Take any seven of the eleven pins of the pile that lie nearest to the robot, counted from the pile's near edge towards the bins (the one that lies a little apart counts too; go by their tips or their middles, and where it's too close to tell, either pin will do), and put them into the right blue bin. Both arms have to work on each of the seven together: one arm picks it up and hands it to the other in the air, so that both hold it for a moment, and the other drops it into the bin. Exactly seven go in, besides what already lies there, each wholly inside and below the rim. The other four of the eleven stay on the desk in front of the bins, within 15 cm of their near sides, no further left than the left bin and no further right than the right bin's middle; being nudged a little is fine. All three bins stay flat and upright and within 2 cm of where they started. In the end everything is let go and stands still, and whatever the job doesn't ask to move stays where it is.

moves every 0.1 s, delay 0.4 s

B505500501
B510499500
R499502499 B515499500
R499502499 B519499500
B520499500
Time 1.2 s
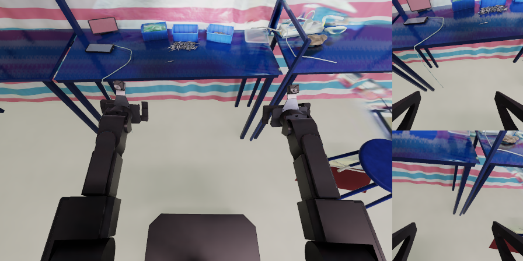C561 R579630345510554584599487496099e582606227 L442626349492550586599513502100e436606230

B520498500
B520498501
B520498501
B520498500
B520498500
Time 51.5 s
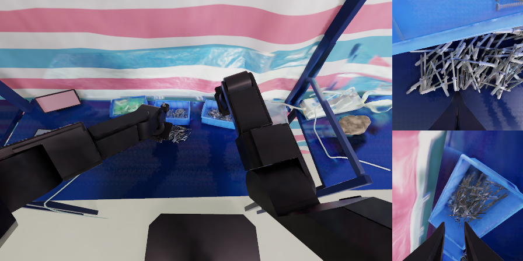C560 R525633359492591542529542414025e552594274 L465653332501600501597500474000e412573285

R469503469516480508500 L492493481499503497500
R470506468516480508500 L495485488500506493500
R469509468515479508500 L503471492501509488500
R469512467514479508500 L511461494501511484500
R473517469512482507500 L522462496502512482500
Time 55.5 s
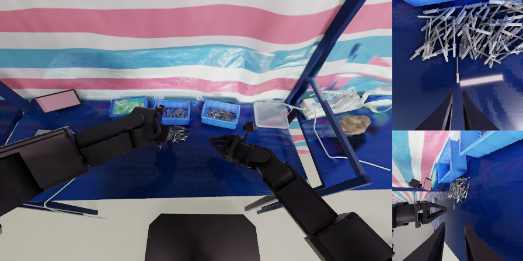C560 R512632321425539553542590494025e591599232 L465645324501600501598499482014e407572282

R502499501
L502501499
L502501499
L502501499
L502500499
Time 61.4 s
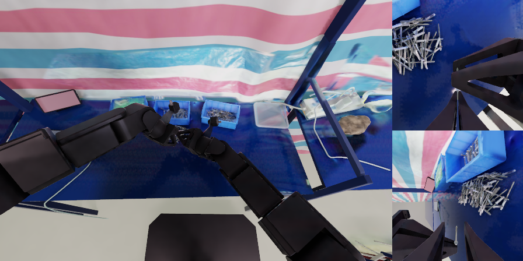C560 R484634328425537554541591495025e570604244 L481636319541591494576463447002e401570277

R499501499
R499501499
R499501499
hold
R499501499500500500475
R499501500500500500475
R500501499500500500488
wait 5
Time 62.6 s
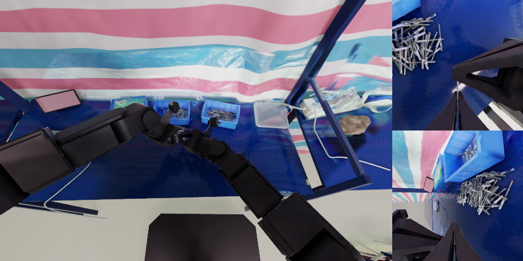C560 R484634328425538554542591494001e570604244 L481636320541591494576463447002e401570277

L500500500500500500514
L500500500500500500508
L500500501500500500505
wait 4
R509497510499501500500 L497491501
R518493518498502499500 L493483501
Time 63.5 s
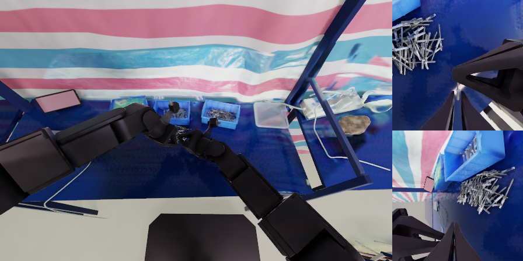C560 R484634328425538554542591495000e570604243 L481636320541591494576463447009e401570277

R531490529492511495500 L494485502
R540483539489519491500 L494489504
R539473541490521492500 L497495507502504504500
R533471539490520492500 L500495511503509508500
R530474538489520492500 L503496519505513512500
R532477539489520492500 L509500520505515514500
R535484538489520492500 L508505519505515514500
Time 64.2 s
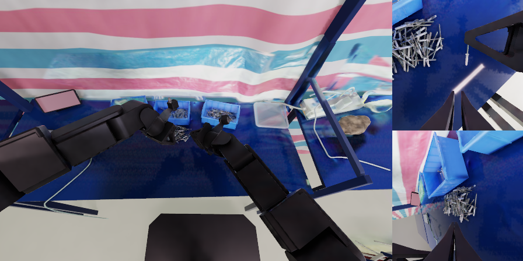C560 R497637334440557556548582469000e569604246 L480633320540592494576464446009e401569278

R536490537487520491500 L505507519505515514500
R537501533485521490500 L501512516505514516500
R536506533485521490500 L501515513505514516500e525487527
R530519526484520491500 L502523506502508509500e520494517
R527530522483519491500 L498529505501502504500
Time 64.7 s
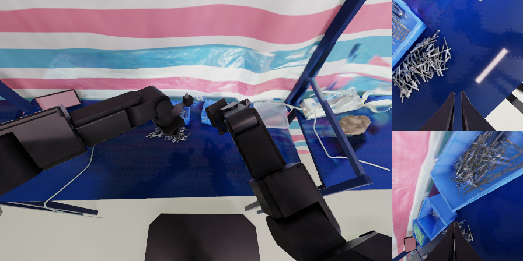C560 R513631347469577556544563436000e562601257 L482632326520598495566483427009e407565288

R515533510488511496500 L494531501
R504530503494503500500 L494532495
R503517498 L497527494
R502508497 L498522496
R501500502 L498514497
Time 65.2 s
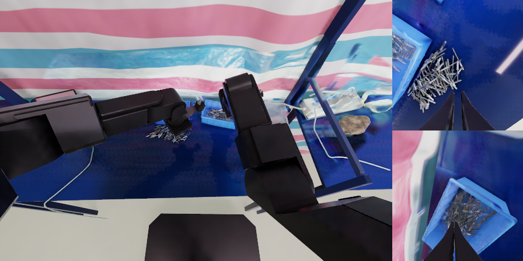C560 R531638361504593537523535409000e550593276 L484640333502600501553500415009e418562298

R501499502e505499503 L497509495
R501499501 L498505495
R505498503 L499505495
R508498504 L499505495
R508498503 L499505495
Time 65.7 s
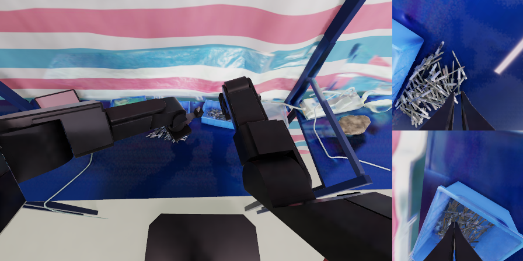C560 R531644360504594534522532408000e549591277 L483649332501600500553500416009e421565297

R508499503 L499505495
R508498503 L499505495
R508498503 L499504496
R508498504 L499502499
R508499504
R509498504
R508499503
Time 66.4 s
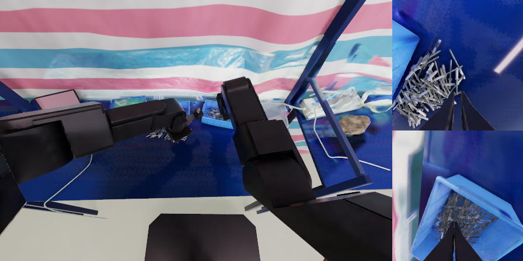C560 R530644360503594533522532408000e549591278 L483650331500600500553499415009e421565297

R508499503
R508499503
R508499503
R508498503
R508499503
R508498504
R508498504
R508498503
R508498503
R508498504
R508498504
R508498504
R508499503501501499514 L500503501
R508499503500501499514 L500506501
R508498503500501499510 L499508501
R508498504 L499508499
R508499503 L499506498
R508499503 L499503498
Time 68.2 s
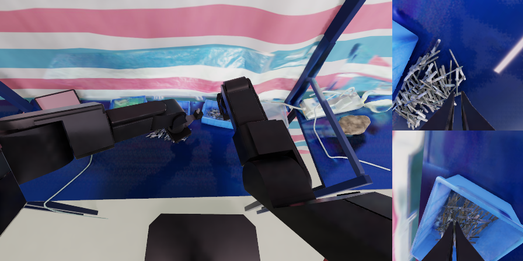C560 R530644360503594533522532408007e549591278 L483650332500600500553500415009e422566297

R508499503 L500502499
R508499503 L499502499
R507499502 L499501498
R506499502 L499501498
R502499502 L499501498
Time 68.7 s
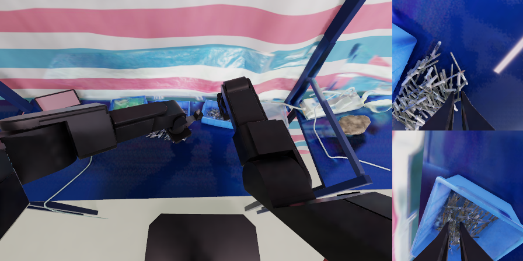C560 R530644360503594533522532408013e549591278 L482652332500600500554500416009e423566297

R501498502 L499501498
R501499502 L499501498
R501498502 L499501498
R501498502 L499501498
R501498502 L499501498
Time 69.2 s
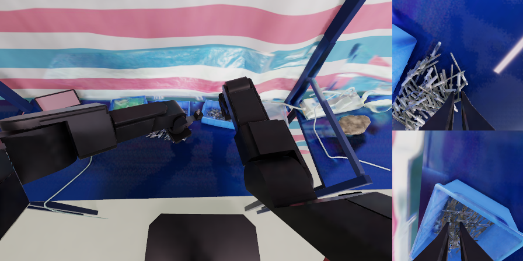C560 R531645360504594533522532408013e550591278 L483652332500600500554500416009e423566297

R501498502 L499501498
R501498502
R501498502
R501498502
R501498502
R501498502
R501499502
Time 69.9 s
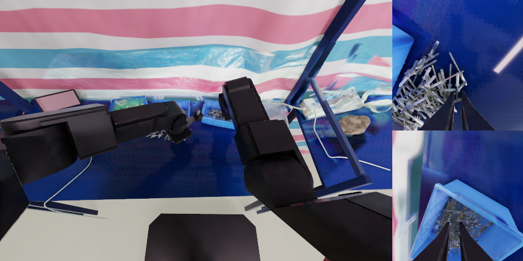C560 R531645360504594533522532408013e550591278 L482653332500600499553499415009e423567297

R500499502
hold
hold
hold
hold
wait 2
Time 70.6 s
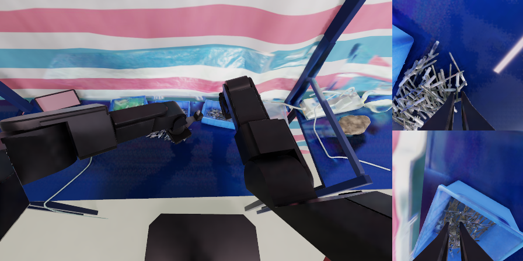C560 R532644361504594533522532408013e551591278 L482653332500600499553499415009e423567297

hold
R502491499 L500500500500500500492
R504483498 L500500500500500500492
R505472500506496502512
R504469498509492504512
R500470485513488505508
R493474472514485507500
R476480463516481509500 L500490499500498498500
R465483463519479510500 L500479498499497496500
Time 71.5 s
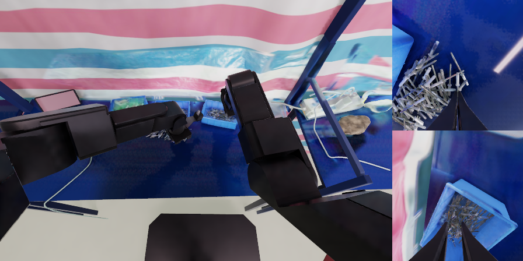C560 R532639360502594533523532408017e552591278 L483653332500600499553499415000e423567297

R455494461518478511500 L500469494496490489500
R453503460516479510500 L500464494495482483500
R454511464514479510500 L497466487496481481500
R452513466514479510500 L497469479495482481500
R455519468513480509500 L498474475495484482500
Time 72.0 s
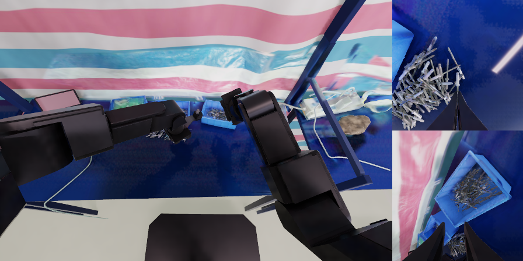C560 R526626352478581555540559429025e568598263 L482651330501600498555498416000e421566296

R455527467511479508500 L500477479496485483500
R460531467509481507500 L500490487498492490500
R464530469509483506500e495503492 L499503496500498497500
R474528472502491502500e490504490 L501503503
R480526475496499499500 L500501503
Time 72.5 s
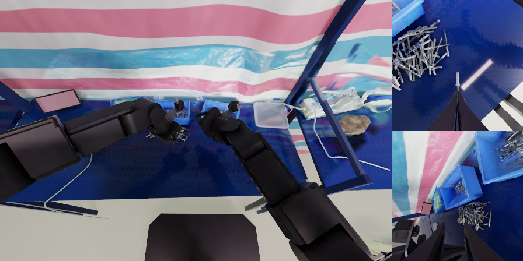C560 R500624340441551563545585473025e573603248 L481637323532594493575471440000e404567284

R480509481 L500500503
R484502486498498502500 L500500503
R493502492 L500500503
R495503493 L500500503
R495503493 L500500503
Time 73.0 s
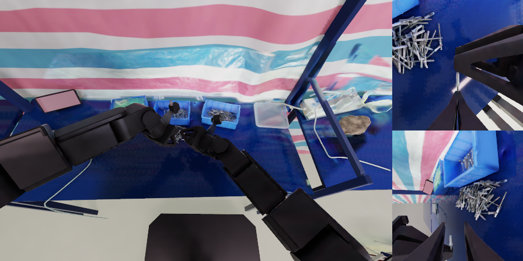C560 R486634330426538555543590495025e572603246 L481636319541591494576462447000e401568279

R495503493 L500500503
R495502493 L501500502
R495502493 L501499502
R495502493 L502499501
R495502493 L501499501
R495502493
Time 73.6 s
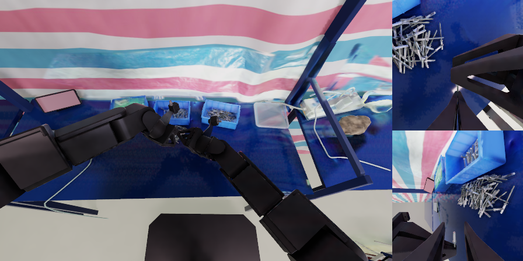C560 R484634329425537555542591495025e571604245 L481636319541591494576462447000e401568279

R495501494
R496499497
R497499498
R497499498
R498499498
R498500498
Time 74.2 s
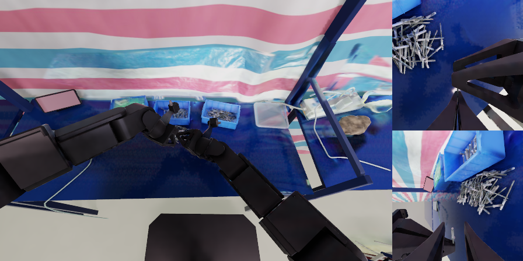C560 R484634328425538554542591495025e571604245 L481636319541591494576462447000e401568279

R498499498
R498499498
R498499499
R498499498
R498499498
R498499498
R498499499
R498499498
R498499499500500501474
R498499499500500501474
R499500499500500500488
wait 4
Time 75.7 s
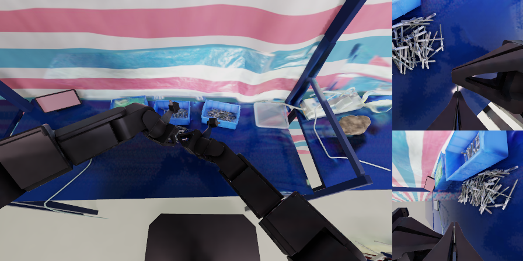C560 R483634328424537554541591495002e570604244 L481636319541591494576462447000e401568279

hold
L501500500501501500514
L501500500501501500510
L500500500500500500507
hold
R500498501
R500498501
R508496510500501500498 L497492500
R517492518499501500498 L493484500
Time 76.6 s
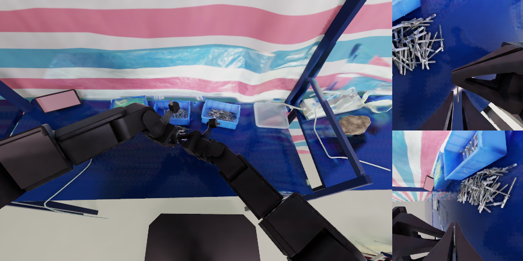C560 R483635327425538554542591495002e570604244 L481636320541591494576462447011e401568279

R532488531491508496498 L493485502
R545482544486515492498 L494489503
R547471550488516493498 L503493515506499504508
R545471549487515493498 L512492526510498508508
R544478546486515493498 L527492535514499510505
R543481545486515493498 L536496537515500511500
R541490543485516493498 L533507534514499511500
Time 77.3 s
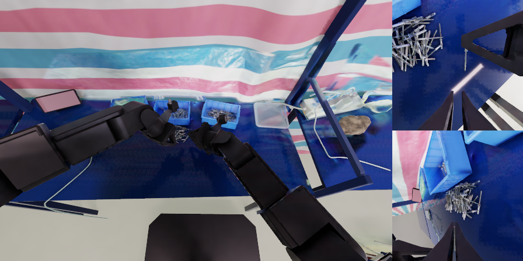C560 R495636334436556552547583470002e571603248 L480634320540592495577464448012e401568279

R540499542484516493498e490481544 L524516535514497513500
R536517535482515493498 L510527520507498509500
R533530530482515493498 L503531507501500503500e517512498
R520532517488509496498 L491530503e507512493
R509527507495503499498 L490531498498497502500
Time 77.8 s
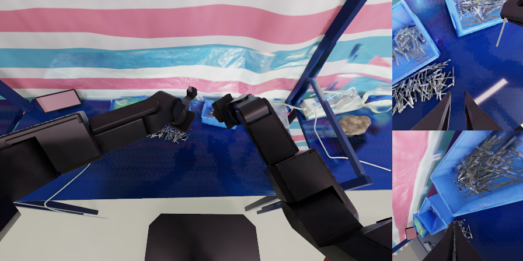C560 R518632352460580546545560434002e570597265 L492634337521595521584493446018e415570289

R503514502 L497523498
R502505501 L500518499
R500498504 L498512499
R500497504 L496507497
R500497504 L498503498
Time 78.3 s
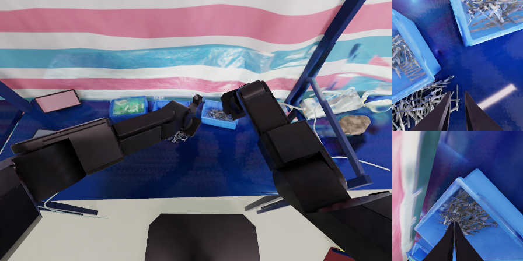C560 R528644361473590535538543418002e567591277 L494647341516596525585499447018e424575290

R500497504 L499502498
R500497504 L499502498
R501497504 L499502498
R500497504 L499502498
R500498502 L499501499
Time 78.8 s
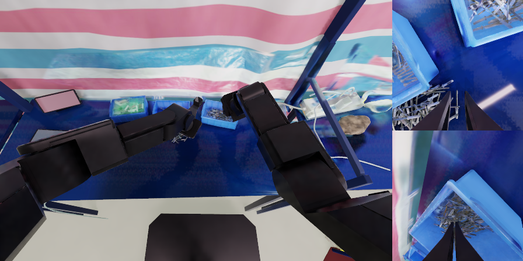C560 R529645360473590534538542418002e566591277 L494650341516596525585499447018e425576290

R500498502 L499501499
R500498503
R500497503
R500498502
R500497503
R500497503
R500498503
R500497503
R500498502
R500497503
R500497503
R500497503
R500497503
R500497503
R500497503
R500498502
R500498502
R500498502501500500514 L499502499500500500492
R500498502501500500512 L499503499500500500492
R500498502500500500509 L499505498
R500498501 L499506499
R499498502 L500507500
R499498502 L500507500
R500498502 L502504500
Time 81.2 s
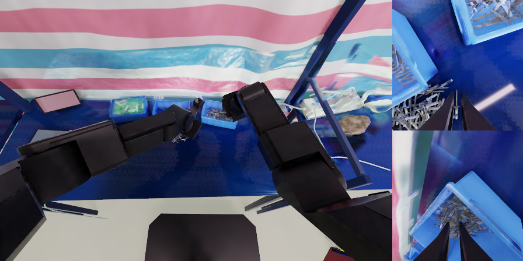C560 R529645360473590534538543418012e566591277 L494650340516596524585499447010e425576290

R500498502 L505501499
R500498502 L505501499
R500498502 L505500499
R500498502 L505500499
L505500499
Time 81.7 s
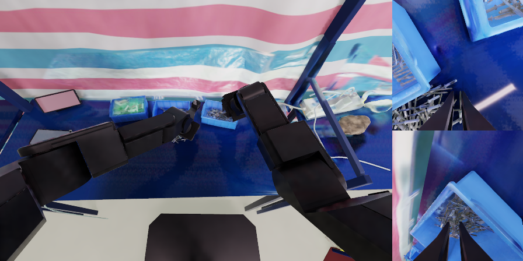C560 R529645361473590534538543418013e566591277 L492653341515596525585500447010e426577289

L505500499
L505500499
L505500499
R506489498501500501500 L505500499500501499490
R513477496 L505500499500501499490
R519463488509495503513 L504500499
R527459477514492503513 L503500500
R518473456515491503507 L503500499
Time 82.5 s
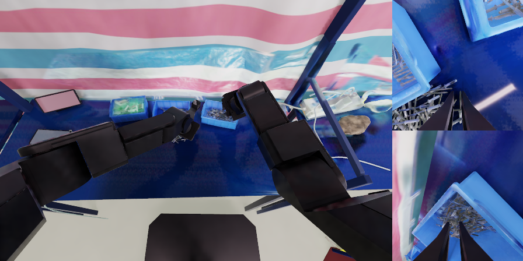C560 R529644361473590535538543418013e566591278 L492653341515596525585500447010e425577289

R499481447514490505500 L503500500
R476489440514488506500 L509499496
R466492441517487506500 L515498493
R461500441516487506500 L516487490500501496500
R460507443514487506500 L514479489499502492500
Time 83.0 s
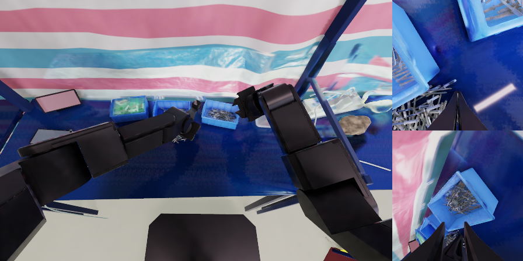C560 R536629354465583543541555427025e579594267 L493653341516596525585500447000e426577289

R455510450514488505500e490509448 L503465484499502485500
R451513453513488505500e485507456 L485456482500500482500
R441516457511488508500 L470461475500500482500
R440522461511488506500 L472467469500502482500
R446527472509489504500 L474474469500501484500
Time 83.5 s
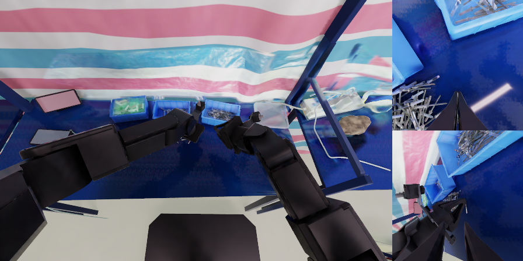C560 R516626329444563555545578457025e581602239 L497651337519595523584496446000e426578288

R448530478507490503500 L474477473500500485500e461491460
R460527492502495500500 L485491485501500492500e480497475
R472522504498498498500 L495503496
R484508511 L504502502
R491505508 L504500502
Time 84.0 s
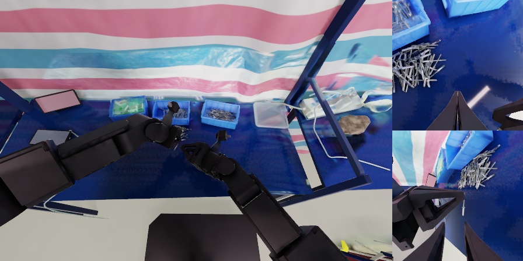C560 R486630313426537556541591493025e572605228 L484636323550585519578466447000e400573272

R496505500 L504499502
R497503498 L505498502
R498500499 L505498502
R498499499 L503498502
R498499499 L502498502
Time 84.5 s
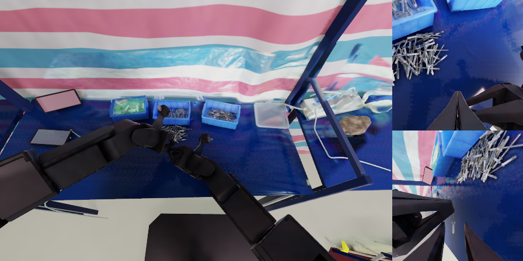C560 R476637314425538554541591493025e565606233 L480636320553582520577463447000e395573266

R498499499 L501498502
R498499499 L501498502
R498499499 L502498502
R498499499 L502498502
R498499499 L502498502
L502498502
L502498502
L502498501
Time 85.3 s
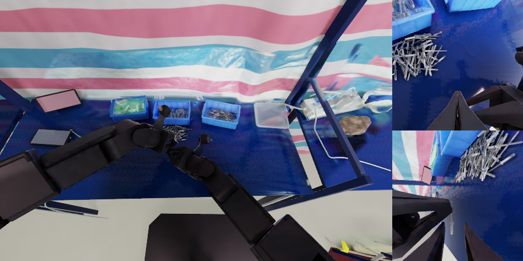C560 R476638314425538553541591493025e565606233 L481636320554582520576463447000e396573266

hold
hold
hold
hold
hold
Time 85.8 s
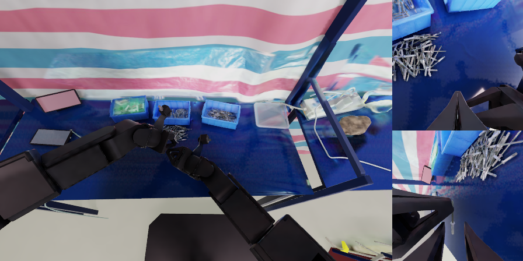C560 R475638314425538553542591494025e564606233 L482636320554582520576463447000e396573266

hold
hold
R498499501500500500489
R497499502500500500489
R497499502500500500480
R499500501500500500486
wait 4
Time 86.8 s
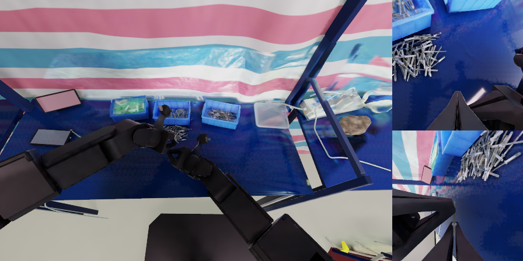C560 R475638314425538554542591494002e564606233 L482636320554582520576463447000e396573266

hold
hold
L500500501500500499514
L500500501500500500513
L499500500499500500510
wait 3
L495493499
L490485497
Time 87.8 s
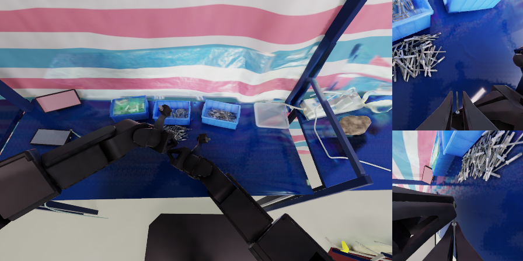C560 R474637314424538554541591494002e564606233 L482635320554582520576463446013e396573266

R512496499499501500498 L491487498
R524491498498503500498 L491492500
R540485511492512499498 L496497500
R554490520485519496498e508500488 L497497500
R552485531485522497498e498500499 L497499504501506505506
R546483537485522497498 L500499508502512509506
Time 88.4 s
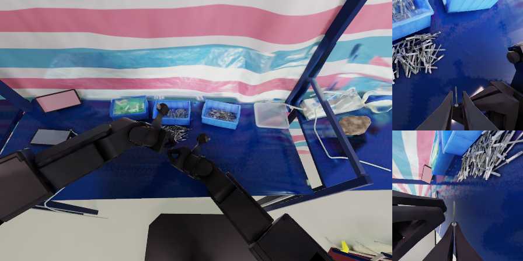C560 R475636314424538553541591494002e564606233 L480633319554582518576462447013e394572266

R541484546486523498498 L504498515503517513500
R533479552488522499498 L507502515502520515500
R533487550485522498498 L510503515502521514500
R535496548484522498498 L507505516501519515500
R534507547483522498498 L505507516501519516500
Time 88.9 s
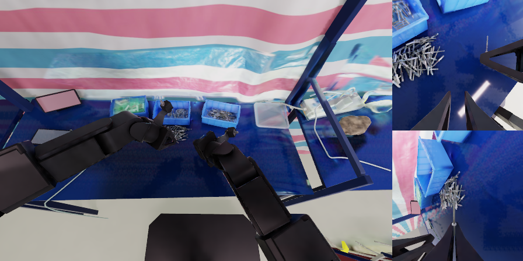C560 R499635325449562560540579453002e563606234 L481631321549586513571469437018e395569271

R533515545482522497498e480483551 L507507516502520515500
R529527540481521497498e481479550 L506508516502520516500
R516522521488511498498e492487529 L501508510501510510500e518497515
R513531515486512499498 L502508510501510509500e519497515
R511536507489508499498 L499514506501517513500
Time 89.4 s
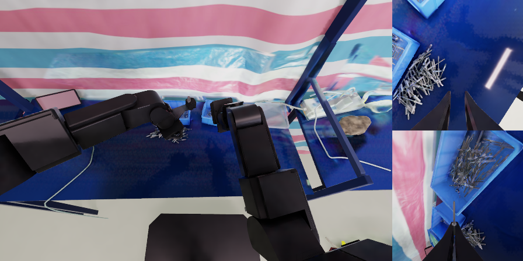C560 R516630348473577557520563425002e551603253 L485631326530595502549486414018e405564287

R505533506493503502498 L503516511502520516500
R503520498 L504521508501511509500
R505516492496501499498e512502500 L499530504500501504500
R506507496e513502500 L490534498499498503500
R513507497499500497498 L490534494498499503500
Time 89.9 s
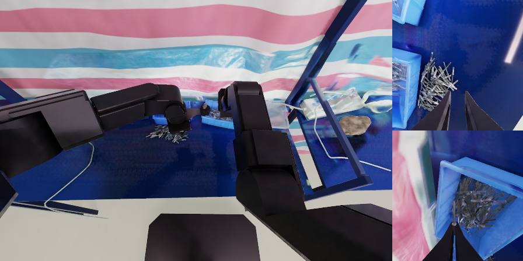C560 R526640363489589545501545411002e546595271 L488635331506600499518498402018e418561298

R512507497 L496529492497500502500
R509506497 L499524494
R508506497 L497516495
R508506496e510502499 L495511493
R508506497e509502499 L496508493
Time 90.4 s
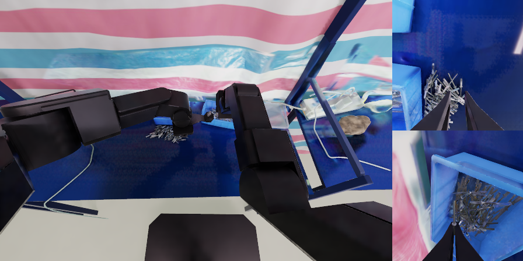C560 R524643363488589544500544410002e548594272 L488645334501600501512501401018e426562301

R510506497 L497508494
R507506497 L497508494
R506505497 L497507494
R506505496 L498507493
R506505497 L498507493
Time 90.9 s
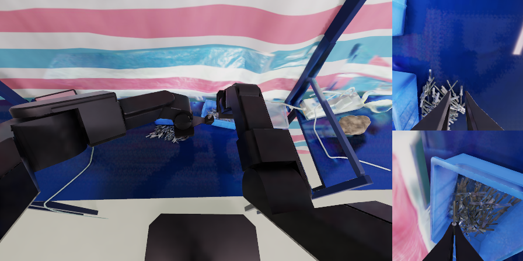C560 R525643363488589544500544410002e549594273 L489649334501600500512500401018e428563302

R506505497 L498507493
R506505497 L498507493
R506505497 L498507493
R506505497 L498506495
R505504498 L498503497
R504503498
R502503498
R501502498
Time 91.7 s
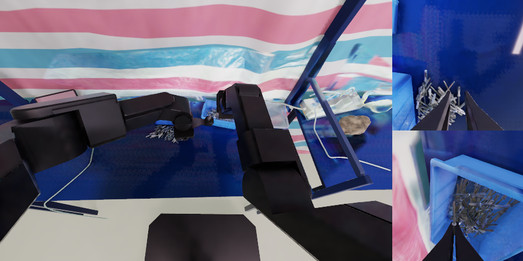C560 R525643363488589544500544410002e549594273 L488650333500600499512499401018e428564301

R501502498
R501502499
R501502498
R501502498
R501502499
R502502499
R501502498
R501502498
R501502499
R502502499500500499514 L500501500500500499495
R501502498500500499512 L500503500500500499495
R501502498500500500509 L499505500
R501502498 L498507500
R502502498e509500500 L497508501
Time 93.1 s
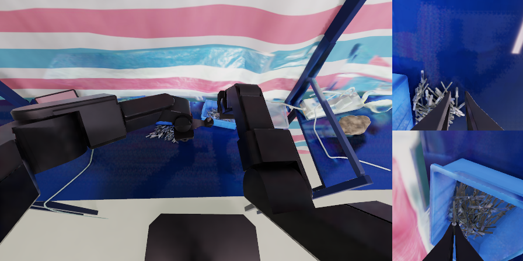C560 R526643363489589543500544410003e550594273 L488651333500600499512499401018e428564301

R502502498e510500501 L499509500
R504503498 L501506500500500501487
R501502498 L503502499500500501487
R498502498 L503502499
R498502498 L502502500
